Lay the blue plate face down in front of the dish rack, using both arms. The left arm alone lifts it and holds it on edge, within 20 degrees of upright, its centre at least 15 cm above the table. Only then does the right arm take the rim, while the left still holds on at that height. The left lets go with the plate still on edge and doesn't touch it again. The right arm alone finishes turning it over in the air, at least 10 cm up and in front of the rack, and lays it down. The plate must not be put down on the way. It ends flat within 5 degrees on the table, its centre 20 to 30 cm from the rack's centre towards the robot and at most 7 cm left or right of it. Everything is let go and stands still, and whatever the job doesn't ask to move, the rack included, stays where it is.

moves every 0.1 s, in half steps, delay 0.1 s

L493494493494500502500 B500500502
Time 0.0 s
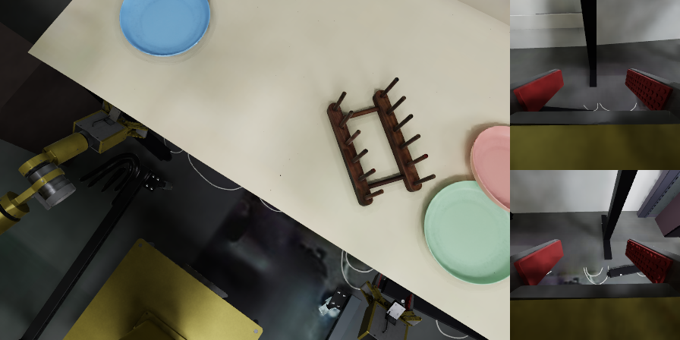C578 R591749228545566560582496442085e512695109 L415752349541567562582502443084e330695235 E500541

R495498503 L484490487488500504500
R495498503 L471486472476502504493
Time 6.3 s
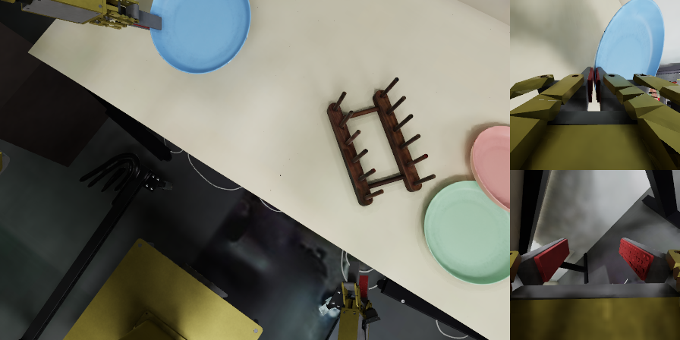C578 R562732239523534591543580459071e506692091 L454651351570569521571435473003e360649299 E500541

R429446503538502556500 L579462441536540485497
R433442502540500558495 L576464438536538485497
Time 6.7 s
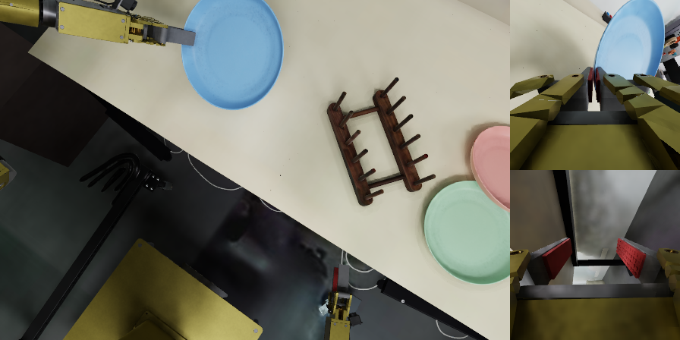C578 R548717240514510598500599490064e516688082 L472643338583554515550442435003e362654296 E500541

R444434500538496559500 L571466430538536484497
R447434500536492560494 L570466428536534482497
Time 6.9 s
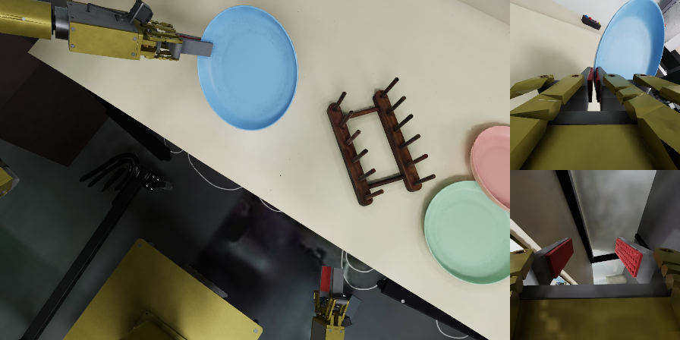C578 R542712240512501599483598501062e521687080 L478639333587548512540448424003e363655295 E500541

R451432500537492557500 L568466426536532482497
R457430501537490557495 L566468423536532482497
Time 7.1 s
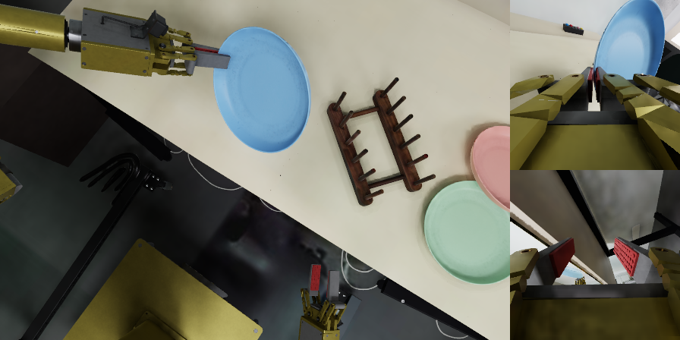C578 R536702240511486598454587518057e528685082 L488634323592539505521461410003e365657293 E500541

R458428502538488559500 L563468423536530482497
R462426502538488559494 L562468421538530481497
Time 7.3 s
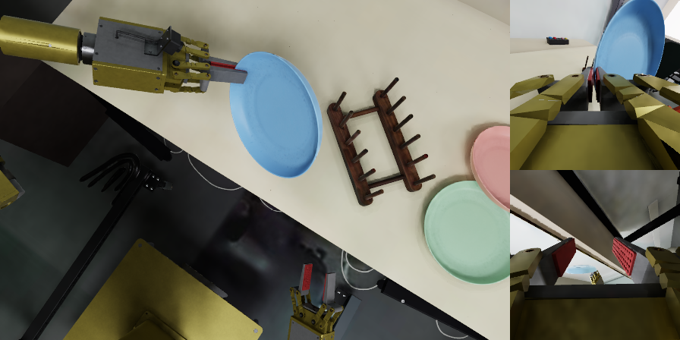C578 R531694240512474596434570527054e530686086 L495630315595532499507474404003e367658291 E500541

R467428501538488559500 L561468419537528480497
R468426500538486556495 L558470422535526481497
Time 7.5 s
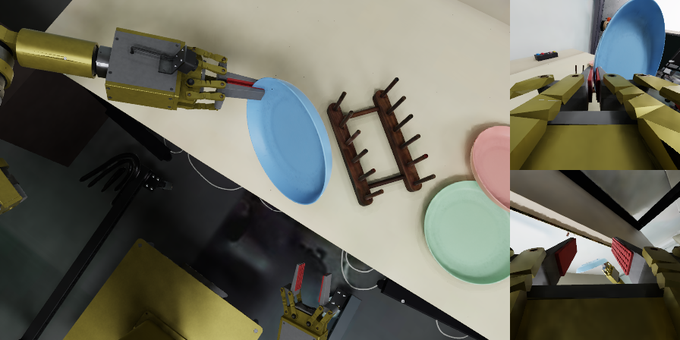C578 R528688240514466593422554532052e530688089 L500627308596527494497486401003e368658290 E500541

R470426502540484555500 L555470421534524482497
R472428502541482557500 L545474435529518485497
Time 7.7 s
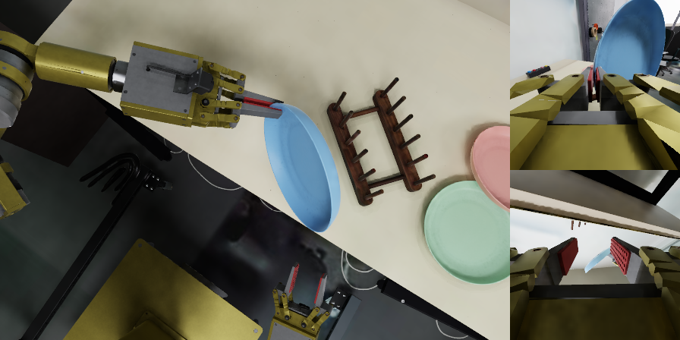C578 R524678240519453586409524533048e527691096 L508623297597519486485504401003e372658289 E500541

R473428499541482557500e434524545 L538478445523516487497
R476430497542482554500e422522542 L524486461516510491497
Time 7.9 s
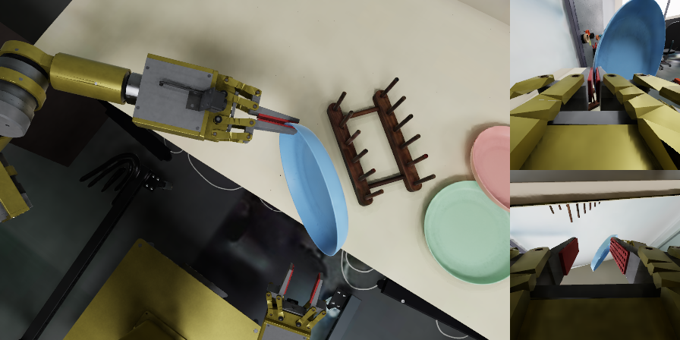C578 R522672240523447581405504530047e524692100 L512621292597516482480513403003e374658288 E500541

R479432495542482554500 L514492478509506496497
R493434512532486539500 L507496488
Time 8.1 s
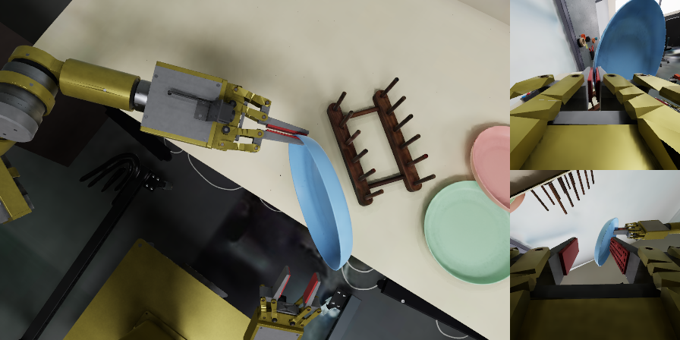C578 R519662239532438572405473519047e514695106 L515619287597514478476521405003e376657288 E500541

R509436530521490524500e455506541
R513454530510496510500e457504522 Le490496510
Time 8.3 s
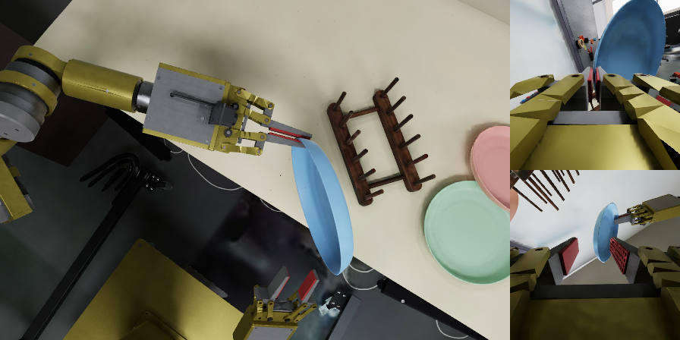C578 R518655241536435567409460510047e510696111 L516619286596514478475523406003e376656288 E500541

R515472521 Le489494512
R507488510
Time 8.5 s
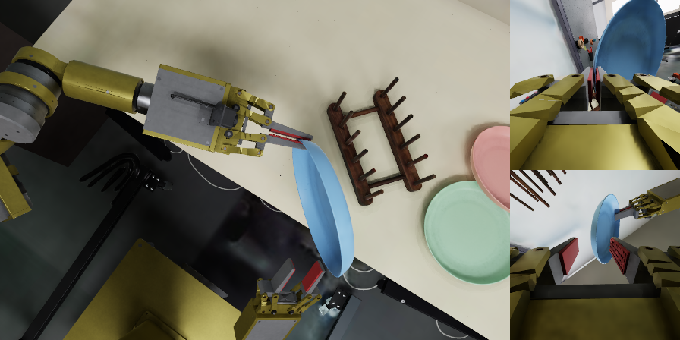C578 R519651244537435566410457508047e506696113 L516619286596514477475522406003e376656288 E500541

R501496502
hold
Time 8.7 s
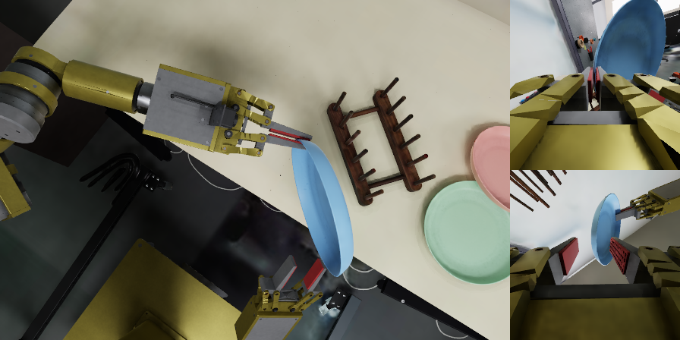C578 R520650245537435566410457508047e506696114 L516619286596514477475522406003e375656289 E500541

hold
hold
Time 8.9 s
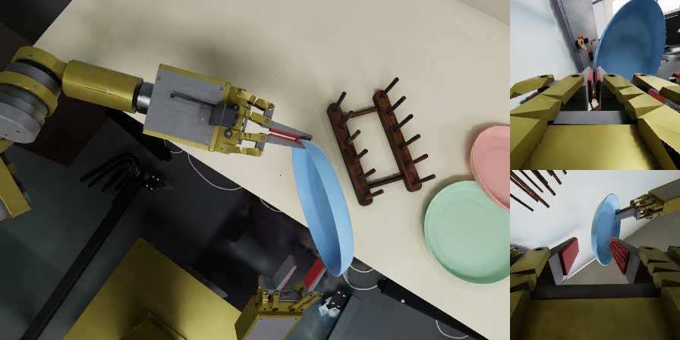C578 R520650245537435566410457508047e506696114 L516619286596514477475522406003e375656289 E500541

hold
hold
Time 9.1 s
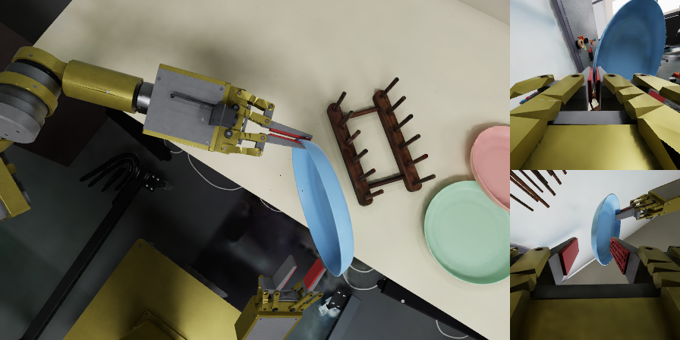C578 R520650245537435566410457508047e506696114 L516619286596514477475522406003e375656289 E500541

hold
R506490508499502503500
R510480515
R518462526501502502492
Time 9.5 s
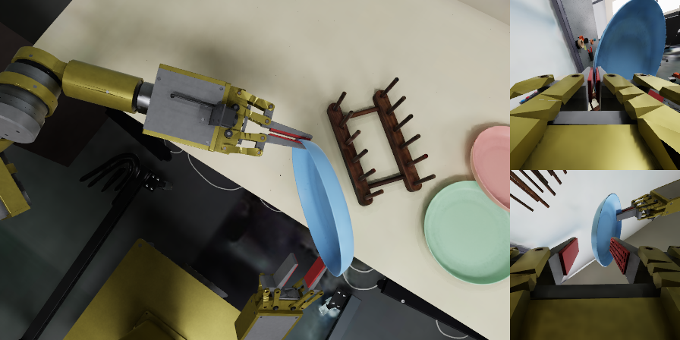C578 R521649246538435566411456509047e505696115 L516619286596514477475522406003e375656289 E500541

R526452538499504503492e475498531
R525456536501504502491e480498531
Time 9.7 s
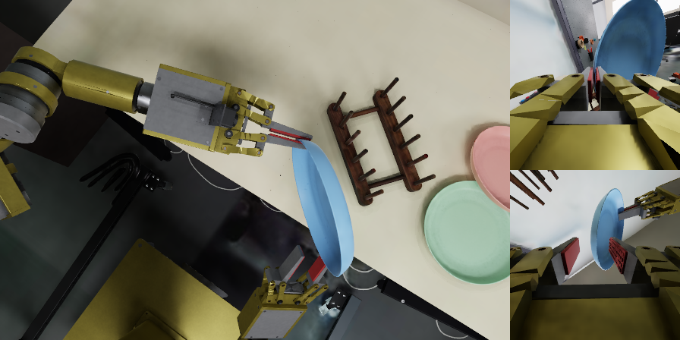C578 R523644250539436566411455510041e504696117 L516619286596514477475522406003e375656289 E500541

R524464532
R517470525
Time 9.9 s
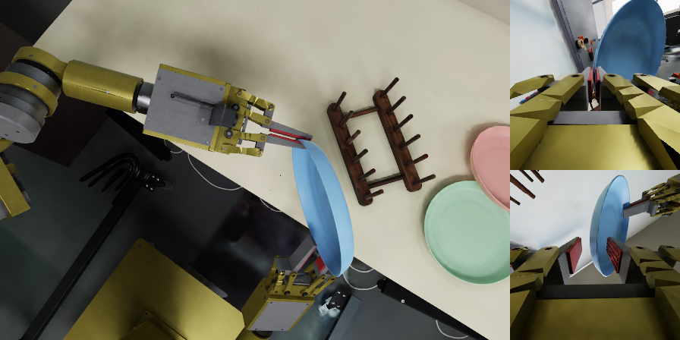C578 R526640253541436565411455511037e503696121 L516619286596514477475522406003e375656289 E500541

R514478517
R507488510500500500465
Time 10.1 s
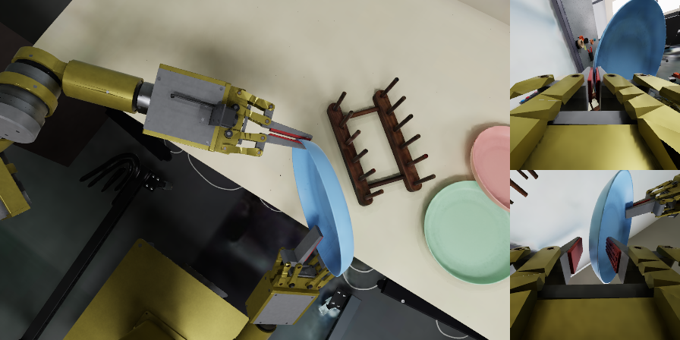C578 R527638255541436565411455511035e503696123 L516619286596514477475522406003e375656289 E500541

R501496502500500500465
R502500499501500502478
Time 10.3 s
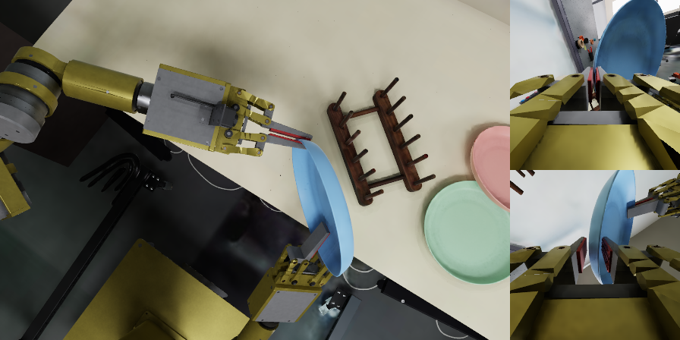C578 R528637257541436565411455511022e503696124 L516619286596514477475522406003e375656289 E500541

R502500499500500500489
R500500500500500500489
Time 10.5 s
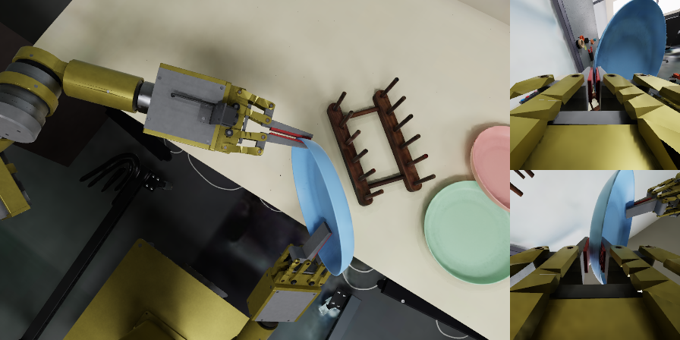C578 R527637257540436565411455510012e503696124 L516619286597514478475521406003e375656289 E500541

R500500500500500500489
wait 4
L500500500500500500531
L500500500500500500531
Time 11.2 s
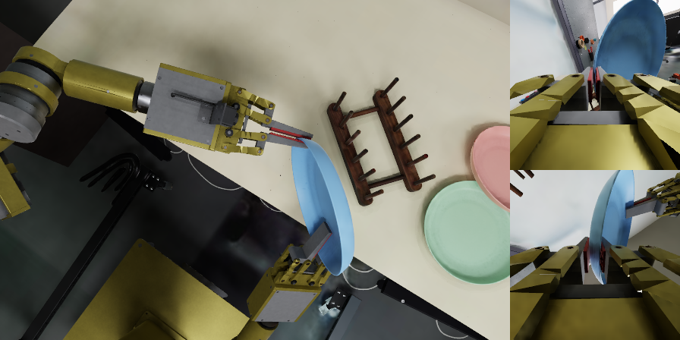C578 R527637257540436565411455510012e503696124 L516619286597514478475521406003e375656289 E500541

L500500500500500500525
L500500500500500500507
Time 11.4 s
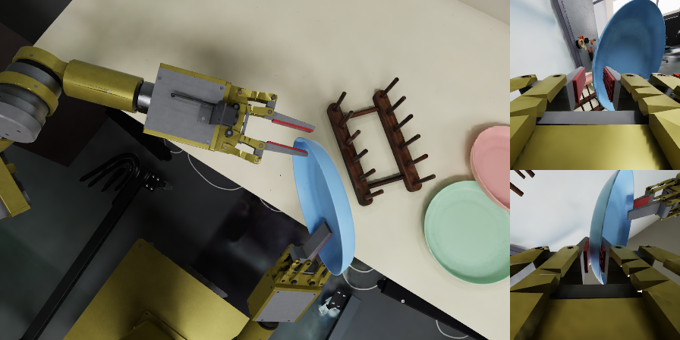C578 R527637257540436565411455510012e503696124 L516619286596514478475521406029e375656289 E500541

hold
hold
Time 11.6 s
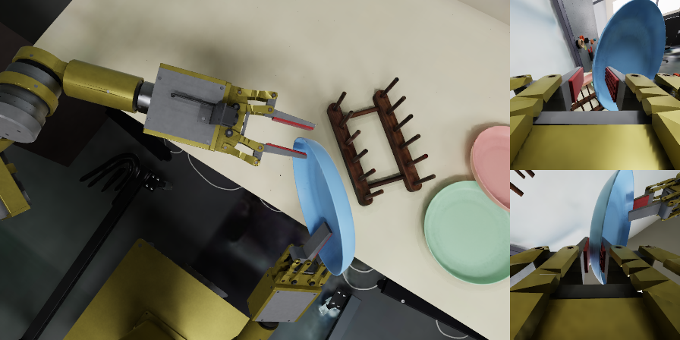C578 R527637257540436565411455510012e503696124 L516619286596514478475521406032e375656289 E500541

hold
L488498503
L476496507
L451492514
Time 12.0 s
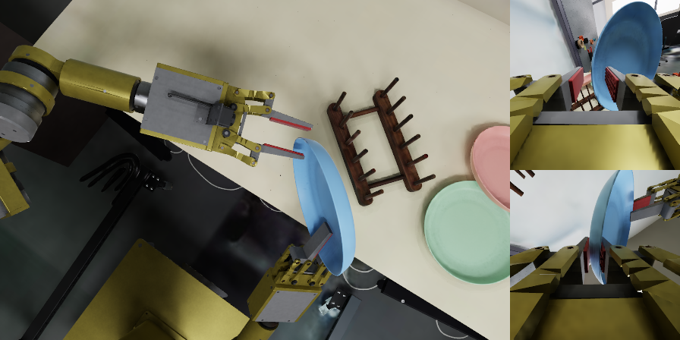C578 R528637257540436565411455511012e503696124 L514618286596514477475522406032e374656290 E500541

L430490519
R502496499498504494490 L412488531
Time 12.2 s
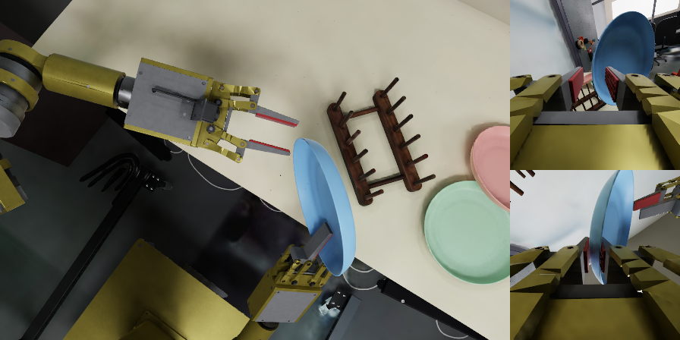C578 R528637257541436565411455511012e503696124 L508617287596514477474522406032e370657291 E500541

R503494498496506488490 L400486542
R505492494493512473490e535498495 L410486542
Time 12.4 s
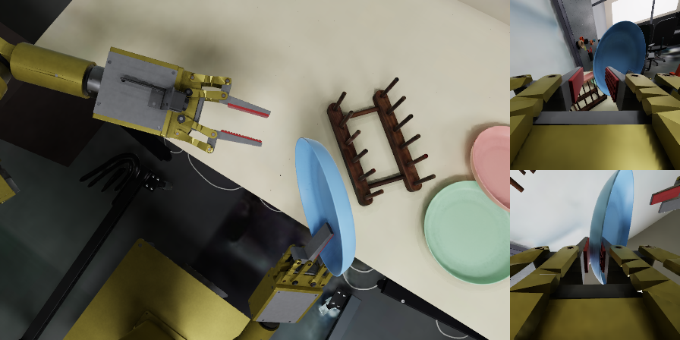C578 R528636257540436565411456512012e503696124 L501616289596514477474522406032e365657293 E500541

R506490491491518462490e546498493 L424488538
R505486489489524452490 L450492527
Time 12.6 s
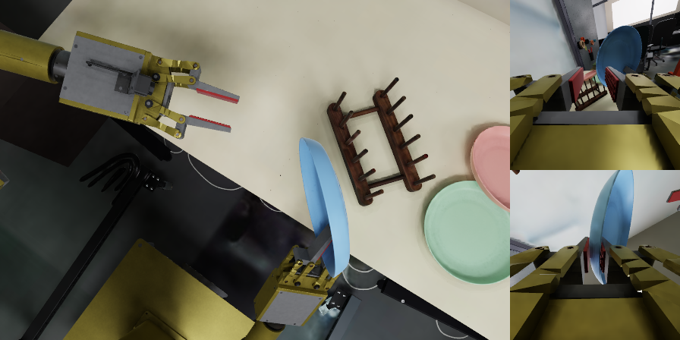C578 R529635256536432564407469519012e508696123 L489614295596514477474522406032e356657296 E500541

R506484488486528441490 L470496516
R504488488485528440490 L484498509
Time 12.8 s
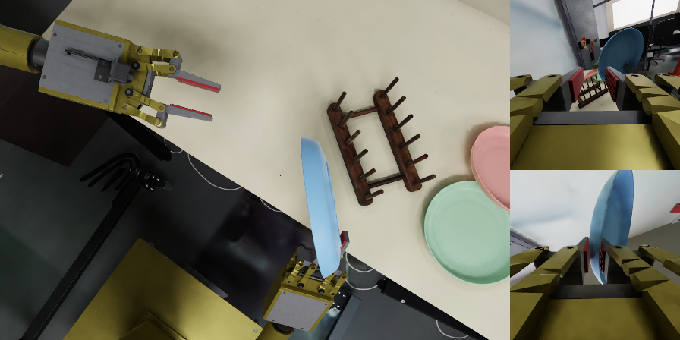C578 R529633254528429564405490530012e513695121 L484613298596514477475522406032e352657297 E500541

R501490487485530440490 L495500503
R495494489485530440490 L500500500
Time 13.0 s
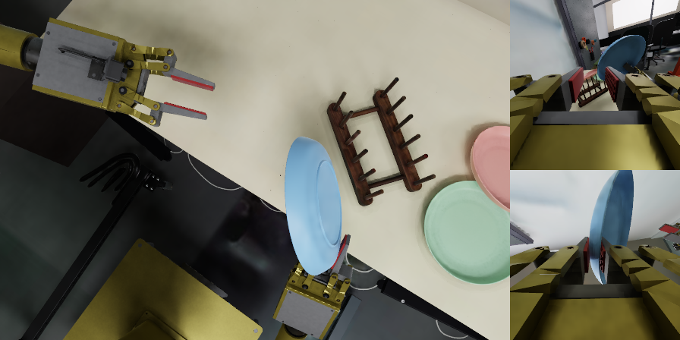C578 R529632253518427566410514540012e518695119 L483613298596514477475522406032e351657297 E500541

R490498490485530440490
R488504489485530440490
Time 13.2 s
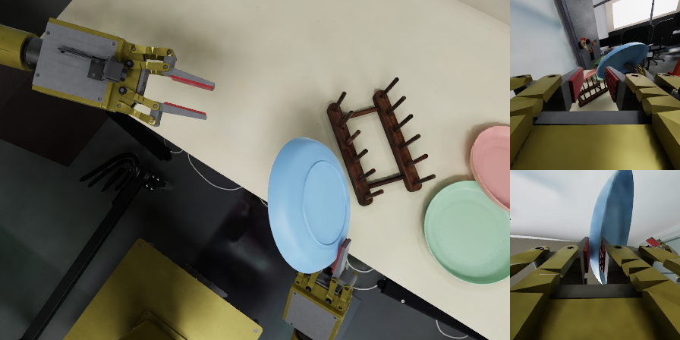C578 R528631252509428569421537549012e522694115 L482613298596514477475522406032e351657297 E500541

R484508491485528440490
R481512494485528440490
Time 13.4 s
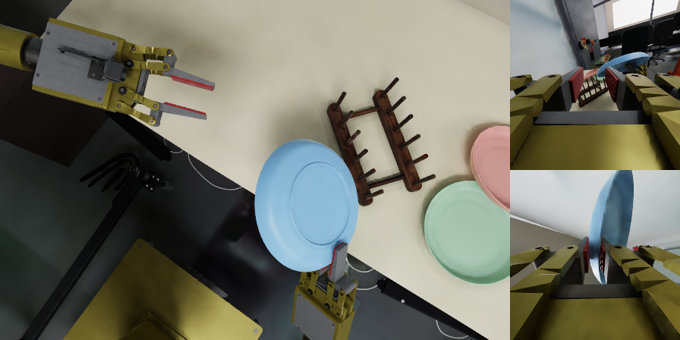C578 R527632251500431572439557555012e525693111 L482613298596514477475522406032e351657297 E500541

R479518495485530440490
R478542496487528446490
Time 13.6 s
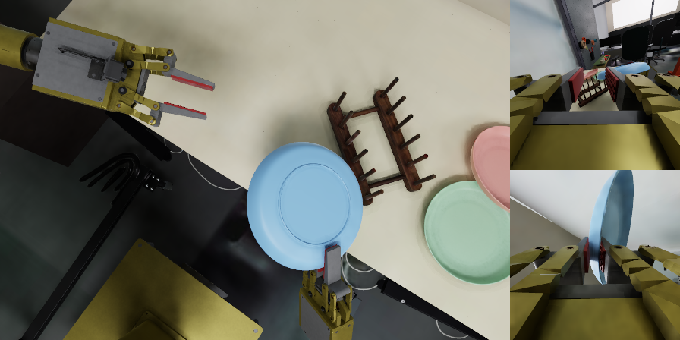C578 R524633251492436576461572557012e527692107 L482613298596514477475522406032e351657297 E500541

R478562496488524450490
R487584499494512473490
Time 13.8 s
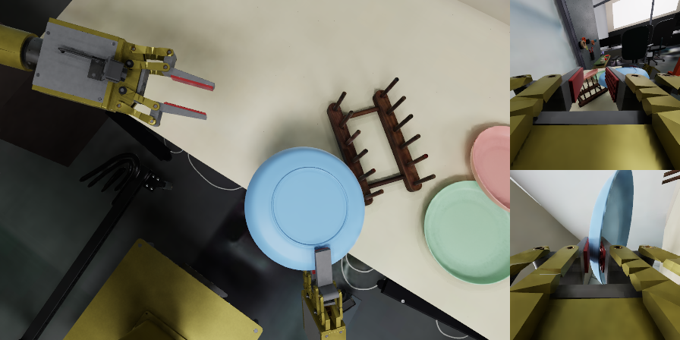C578 R522638250488442580483581556012e527692104 L482613298596514477475522406032e351657297 E500541

R497596499
R499592503
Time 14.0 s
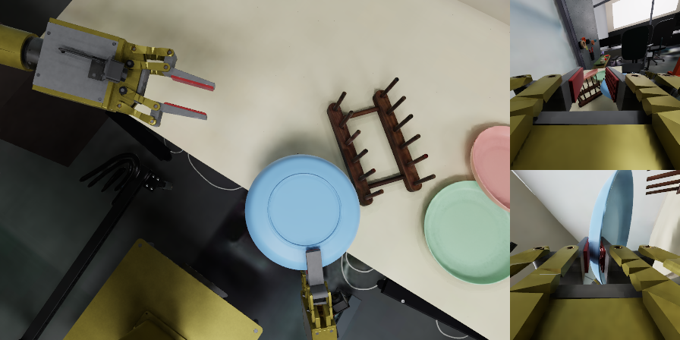C578 R521645250486444581491583556012e527691102 L483613298596514477475522406032e351657297 E500541

R501582502
R501556502
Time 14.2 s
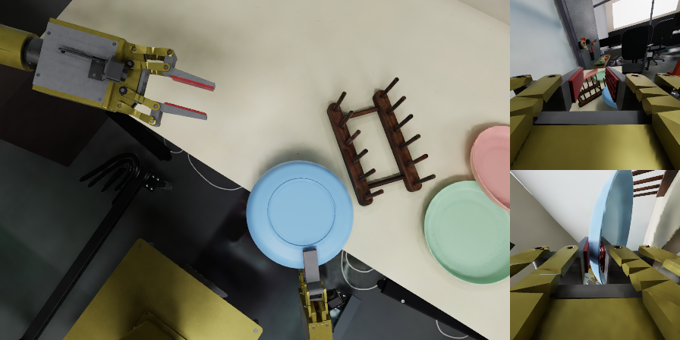C578 R521658250486444582491583555012e526692103 L483613298596514477475522406032e351657297 E500541

R499534503
R498516501
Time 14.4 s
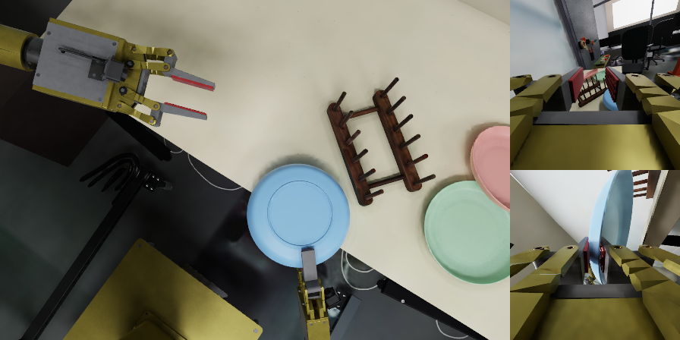C578 R521663250486444582491583555012e526692104 L483613298596514477475522406032e351657297 E500541

R500504500
hold
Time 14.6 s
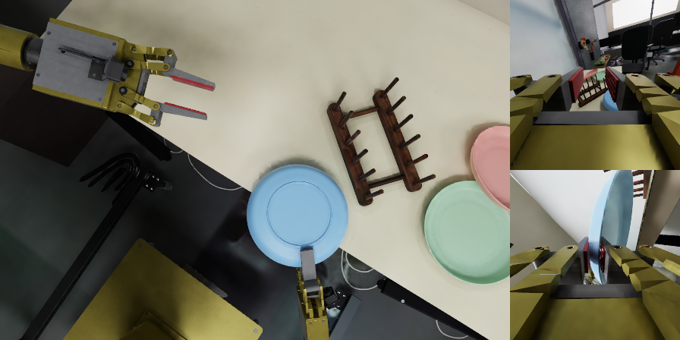C578 R521665250486445582491583555012e526692105 L483613298596514477475522406032e351657297 E500541

hold
hold
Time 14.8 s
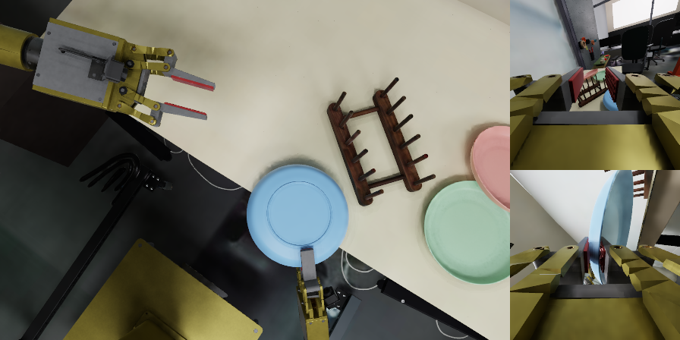C578 R521665250486445582491583555012e526692105 L483613298596514477475522406032e351657297 E500541

hold
R498510501497500499490
R494518502
R493522500496500501490
R496526501
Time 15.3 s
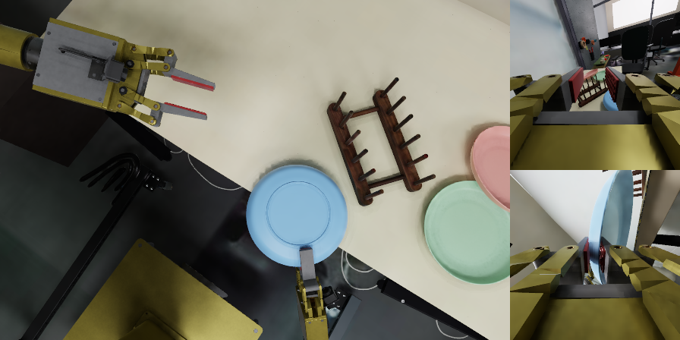C578 R521667250486445583491584554012e526692105 L483613298596514477475522406032e351657297 E500541

R497522499
R498516501
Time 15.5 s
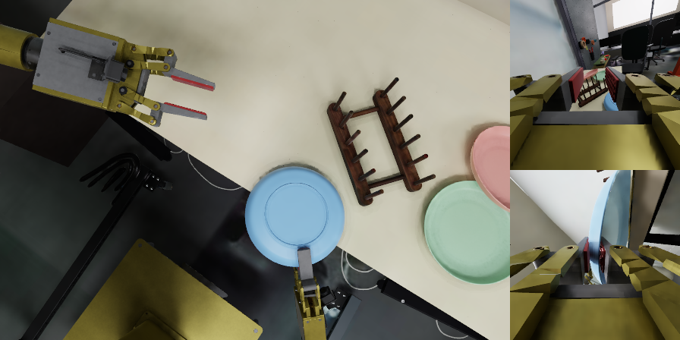C578 R520670250486447583491585553012e525692105 L483613298596514477475522406032e351657297 E500541

R500508500
hold
